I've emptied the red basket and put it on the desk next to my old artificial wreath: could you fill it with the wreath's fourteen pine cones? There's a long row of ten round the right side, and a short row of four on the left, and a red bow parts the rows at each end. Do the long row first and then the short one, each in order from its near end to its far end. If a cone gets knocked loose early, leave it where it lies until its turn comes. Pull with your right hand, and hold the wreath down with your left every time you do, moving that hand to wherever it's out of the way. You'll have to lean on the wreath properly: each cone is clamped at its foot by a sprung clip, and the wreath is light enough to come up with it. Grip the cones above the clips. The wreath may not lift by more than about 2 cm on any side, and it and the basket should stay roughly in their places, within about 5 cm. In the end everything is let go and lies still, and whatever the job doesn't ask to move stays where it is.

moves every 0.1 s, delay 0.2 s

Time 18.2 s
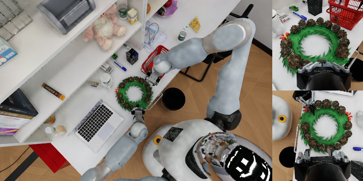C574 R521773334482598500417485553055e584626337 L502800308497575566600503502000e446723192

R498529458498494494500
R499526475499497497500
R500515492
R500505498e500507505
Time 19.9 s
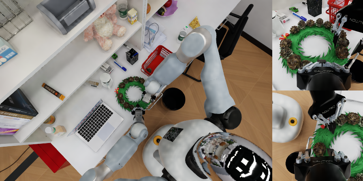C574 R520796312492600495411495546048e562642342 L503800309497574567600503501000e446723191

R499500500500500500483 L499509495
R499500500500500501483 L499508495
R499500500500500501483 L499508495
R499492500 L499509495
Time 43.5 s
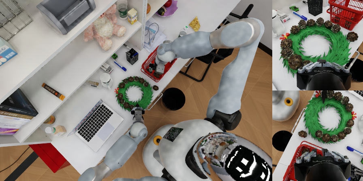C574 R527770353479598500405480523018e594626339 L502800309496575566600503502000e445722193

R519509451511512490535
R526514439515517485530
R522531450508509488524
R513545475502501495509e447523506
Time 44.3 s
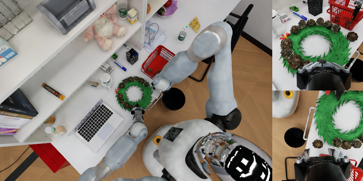C574 R536787334499597523410489541059e568629336 L502800309496575566600503502000e445722193

hold
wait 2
R500512502
R500522506
R503529506
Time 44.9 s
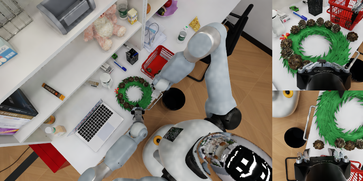C574 R537791335499597523410489542059e565634338 L502800309496575566600503502000e445722193

R502531507e479524505
R502529505500500499496e479522503
R503524505
R502514503500501500460
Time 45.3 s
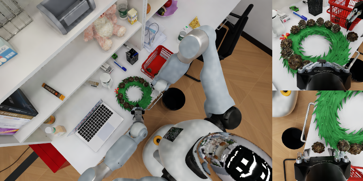C574 R537801338499597523410489541059e560641341 L502800309496575566600503502000e445722193

R503505501500501500461
R505502499499500499471
R506502498499500498480
R506502498499501498480
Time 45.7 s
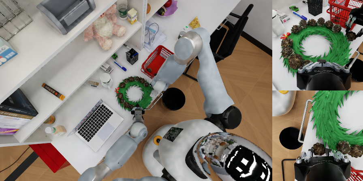C574 R536806339498597523410488541038e557646341 L502800309497575566600503501000e445722193

R506502498499501499480
R505493497
R503485496
R499469495
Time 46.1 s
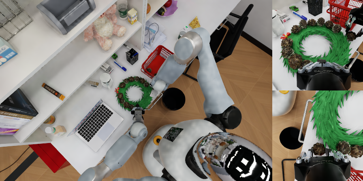C574 R536805339498597523409489541038e557644341 L502800309497575566600503501000e445722193

R495457494
R493445492
R493439490
R491441503500501503490
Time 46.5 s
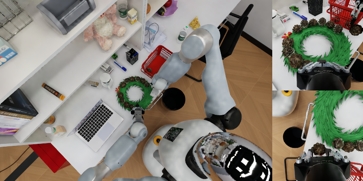C574 R536792337500597522410490542038e563634336 L502800309497575566600503502000e445722193

R491445516499502505490
R494468541498506509490
R495489559498508513490
R500501566497509513490
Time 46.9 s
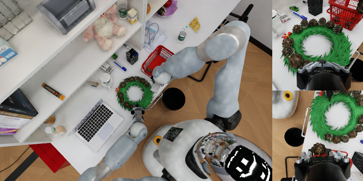C574 R533771340495598521411487543038e577619328 L502800309497575566600503502000e445722193

R500502566496509513490
R499502567497509513490
R501503566497509513490
R501502550498507509490
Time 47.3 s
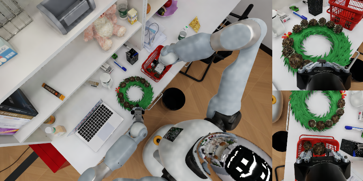C574 R531770365479596517419473553038e593623335 L502800309497575566600503502000e445722193

R502502537499505506490
R499501516499502503490
R502501506
hold
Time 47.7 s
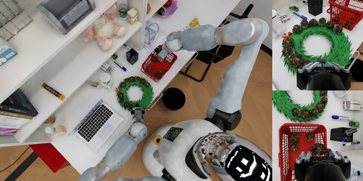C574 R530770382469594516428465560038e600629341 L502800309497575566600503502000e445722193

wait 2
R501513499
R501526498
R502549498
R501564499
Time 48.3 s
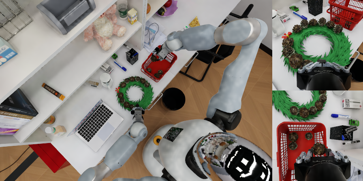C574 R531773383469593516428465560038e599632343 L502800309497575566600503502000e445722193

R503564498
R503554498
R500538501
R501528500
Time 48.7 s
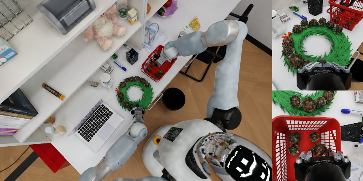C574 R531795383469594516428466560038e592645351 L502800309497575566600503502000e445722193

R499513501500500500514
R499504500500500500508
R499501500500500500506
hold
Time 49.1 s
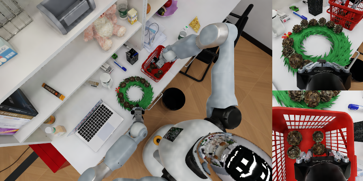C574 R531804383469594516428466561043e588652354 L502800309497575566600503502000e445722193

hold
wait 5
R500488500500502500500
R500477500500503500500
R500455501500506500500
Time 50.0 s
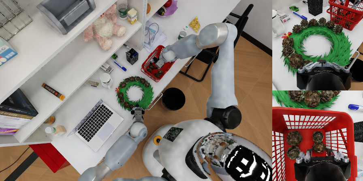C574 R531804383469594516429466561046e589651354 L502800309497575566600503502000e445722193

R502441500499509500500
R497434495499511501500
R497438488499513500500
R494461476497522500500
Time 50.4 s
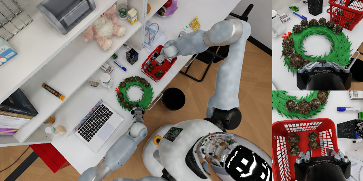C574 R531786382471594518435467569046e595640349 L502800309497575566600503502000e445722193

R491480470496530500500
R489495459495532499500
R486497457496532500500
R485500453495531500500e469492494
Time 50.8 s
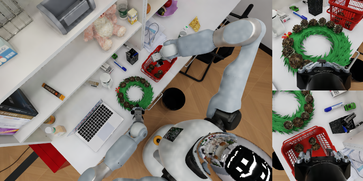C574 R528772374480595524466471589046e599631342 L502800309497575566600503502000e445722193

R487501454495531499500e455485487
R488502459497532498500
R488504458496533498500
R490518465497525499500e453500489
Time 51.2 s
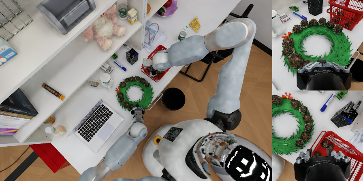C574 R523772358492597524513477597046e588629340 L502800309497575566600503502000e445722193

R491531475499516500500e455512497
R499535486499509498500
R500531491499505499500
R498516497
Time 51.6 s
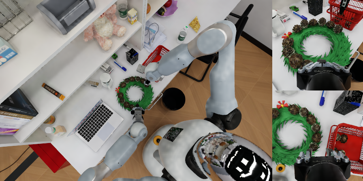C574 R519780345501598521543481588046e572630338 L502800309497575566600503502000e445722193

R501505498e503508507
Re506504505
hold
hold
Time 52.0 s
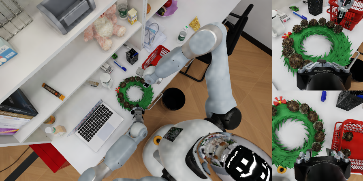C574 R518786344502598521546481587046e568635340 L502800309497575566600503502000e445722193

hold
R500506501 L502501498
R500512501 L503503497
R499517500 L503504497
R499520500e500523514 L503506496
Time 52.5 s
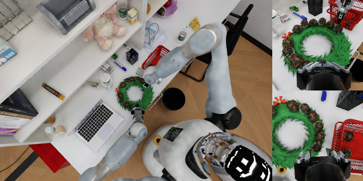C574 R518787344502598521546481587046e568637342 L502800309496575566600503502000e445722193

R499519500e504524516 L503507495
R499516499 L503508494
R498508500500500500472 L503508494
R499503501500500500472 L503508494
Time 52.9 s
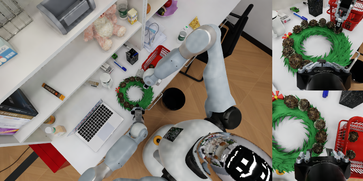C574 R518794344502598521546481587046e568644346 L502800309496574567600504502000e446722193

R499500501500500500480 L503508494
R499500501500500500486 L503508494
R499500501500500500486 L503508494
R499500501500500500486 L503508494
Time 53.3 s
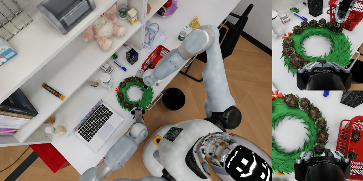C574 R518796344502598520546481587033e567645346 L502800309496574567600504502000e446722192

R500493501 L503508494
R500486501 L503508494
R500480501e519493503 L503508494
R500478500e521493503 L503508494
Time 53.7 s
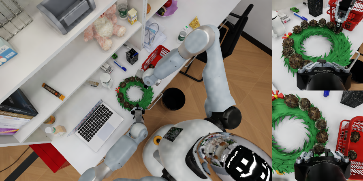C574 R518794344502598520546481587033e568645346 L502800309496574567600504502000e446722192

R499466498499493501490 L503506495
R498453498499487500490 L503503496
R503454509498480501490 L503501497
R508461518497475501490 L503499498
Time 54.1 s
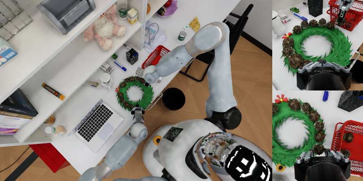C574 R519783344502598520540481590033e577640346 L502800309496574567600504502000e446722192

R514477522496473499490e534484492 L503499498
R512489522496470499490e517484490 L503500498
R518496528498469498490 L503500498
R519499530497470499490 L503500498
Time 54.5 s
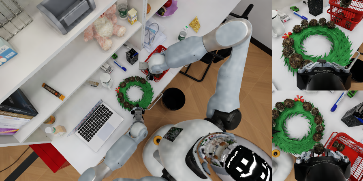C574 R521770349494599514501486599033e592633344 L502800309496575566600504502000e446722193

R518500530496470499490e498490492 L503500498
R518500533497470499490e490489492 L503500498
R521500536498469498490 L503500498
R520501534497470498490 L503500498
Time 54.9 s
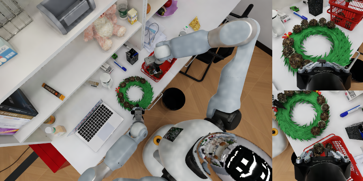C574 R527770360489599505455490589033e595630342 L502800309496575566600504502000e446722193

R514502526498478499490 L503500498
R510501519499486499490 L503500499
R506501508499494500490 L503500499
R502501503 L503500499
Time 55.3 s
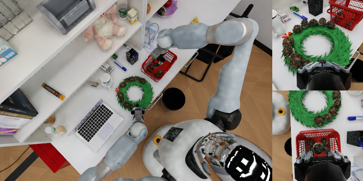C574 R534770371491600498424494565033e593631343 L502800309496575566600504502000e446722193

L503500499
L503500499
L503500499
L503500499
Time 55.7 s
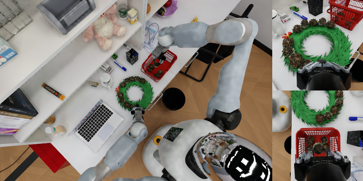C574 R535770372490600498422494563033e593632344 L502800309496575566600504502000e446722193

L503500499
L503500499
L503500499
L503500499
L503500499
L503500499
L503500499
R501511501 L503500499
R500523501500499500490 L503500499
R501545500 L503500499
R499560500 L503500499
R502559498 L503500499
R501548499 L503500499
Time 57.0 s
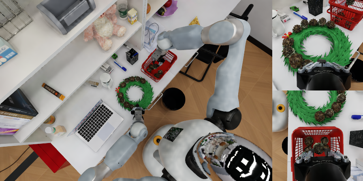C574 R534783373490599498422493563033e589638347 L502800309496575566600504502000e446722193

R498533501 L503500499
R498524501 L503500499
R497511502500499500514 L502500499
R498503501500499500508 L502500499
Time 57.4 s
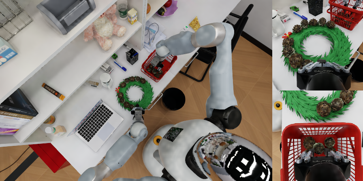C574 R536801372491600497422494563033e583650353 L502800309496575566600504502000e446722193

R497499501501499500506 L502500499
R498499500 L502500499
R498499500 L502500500
R498498501
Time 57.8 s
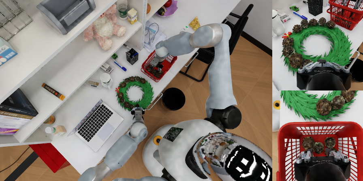C574 R535803372491600497422494563041e582652353 L502800308496575566600504502000e446722193

R498498501
hold
hold
hold
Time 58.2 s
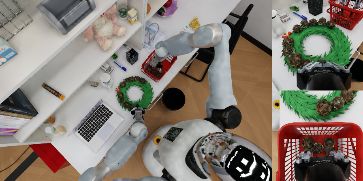C574 R535803372490600498422494562041e582651353 L502800308496575566600504502000e446722193

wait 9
R500490500500501500500
R500480500500502500500
R499460501500505501500
R502445500500507500500
R495440497502509501500
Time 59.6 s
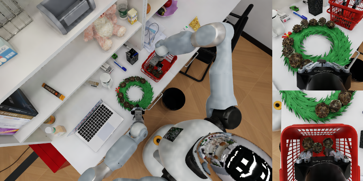C574 R535796372491600498423494563041e584647351 L502800308496575566600504502000e446722193

R490442492502510502500
R485463483502519502505
R480481480504528502505
R475495469504531502509
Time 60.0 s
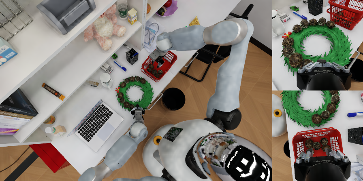C574 R532774370490599502434492575041e592634345 L502800308496575566600504502000e446722193

R470499467504531502506
R470503465503530502509e471495494
R472506466503530502506e458491488
R480520476504521500505
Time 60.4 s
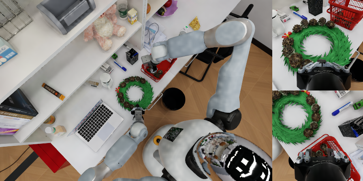C574 R520771361490599513476485596050e590632343 L502800308496575566600504502000e446722193

R485535480502512500500
R492536487500506500500e457511495
R495529493500503500500e462507491
R501516501
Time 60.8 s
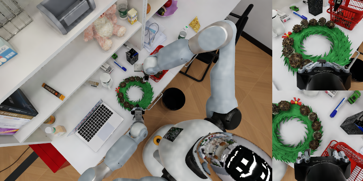C574 R512780351492598519503481598055e575633341 L502800308496575566600504502000e446722193

R503507502
R501501503
R501501502
R501501502
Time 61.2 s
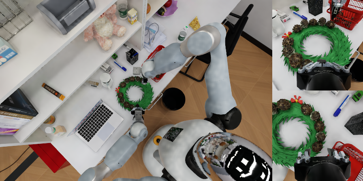C574 R511785350493598519505481598056e567635339 L502800308496575566600504502000e446722193

R501501502
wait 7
R500506500 L502501499
R500512500 L502503499
R501518499 L502504498
R500520500e485512502 L502505497
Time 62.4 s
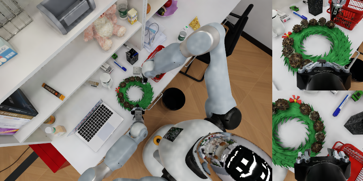C574 R511787351493598520505481598056e566636340 L502800308496575566600504502000e446722193

R500519500500499499496e486512501 L502507497
R501516500 L502508496
R500509499500500500463 L502508496
R500503499500500500465 L501508496
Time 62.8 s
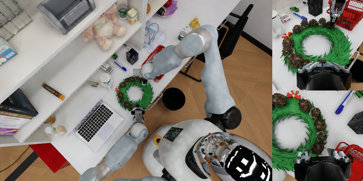C574 R511794351493598519505481598054e562640341 L502800308496574567600504502000e446722192

R499500499500500500475 L501508496
R500500499500499500479 L501508496
R500500499500499500479 L501508496
R500500499500499500479 L501508496
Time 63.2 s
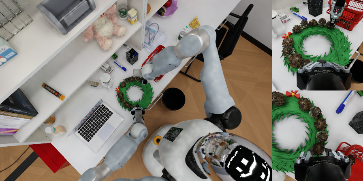C574 R511796351493598519506481598039e561642341 L502800309496574567600504502000e446722192

R500493499 L501508496
R500487499 L501508496
R499480500 L501508495
R498477500 L501508495
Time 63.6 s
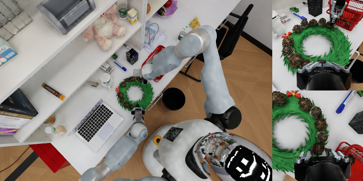C574 R512795351493598520505481598039e562640341 L502800309496574567600503502000e446722192

R499465499498496499490 L501506496
R499454499496491498490 L501503497
R508451512494485498490e524465481 L501501498
R521457520492482498490e524469482 L501499499
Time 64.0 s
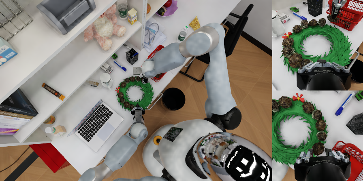C574 R512784350494598516500484599039e566633338 L502800309496574567600503502000e446722192

R537474534492478496490
R544488538490474495490
R551498542488473494490
R551500543488473494490
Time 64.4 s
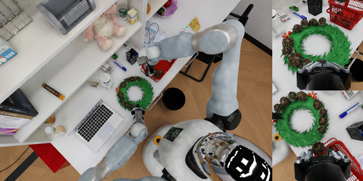C574 R522770356496600501467497594039e575625334 L502800308497575566600503502000e446722193

R552502544489474494490
R551502543489474495490
R539502534492481496490
R527502525495488497490
